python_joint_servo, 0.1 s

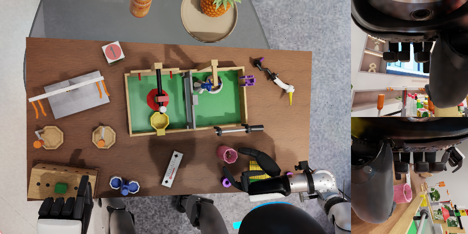R joints -61 -81 96 38 -101 66 -78, 158 -137 197, 55 67 -50, 76 -65 -2, 56, tips -30 -62 208, -30 -135 218, -11 -72 124, 12 -75 124, 33 -86 130. L joints 12 20 22 10 71 -37 80, 141 257 346, 83 -25 -49, 51 1 86, 30, tips 3 80 199, 4 127 207, 10 76 122, 32 81 120, 54 87 122. Camera 314 189 1016, -4 -18 -98, 3 -98 18
right.servo_j([-1.062, -1.411, 1.667, 0.666, -1.769, 1.145, -1.369])
right.gripper.move(0.056)
right.move_thumb(-0.030, -0.062, 0.208)
right.move_index(-0.030, -0.135, 0.218)
right.move_middle(-0.011, -0.072, 0.124)
right.move_ring(0.012, -0.075, 0.124)
right.move_little(0.033, -0.086, 0.130)
left.servo_j([0.205, 0.354, 0.389, 0.166, 1.240, -0.650, 1.401])
left.gripper.move(0.030)
left.move_thumb(0.003, 0.080, 0.199)
left.move_index(0.004, 0.127, 0.207)
left.move_middle(0.010, 0.076, 0.122)
left.move_ring(0.032, 0.081, 0.120)
left.move_little(0.054, 0.087, 0.122)

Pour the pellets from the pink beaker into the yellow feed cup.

right.servo_j([-1.063, -1.409, 1.668, 0.670, -1.768, 1.140, -1.372])
right.gripper.move(0.064)
right.move_thumb(-0.030, -0.063, 0.208)
right.move_index(-0.030, -0.134, 0.218)
left.move_index(0.004, 0.126, 0.207)
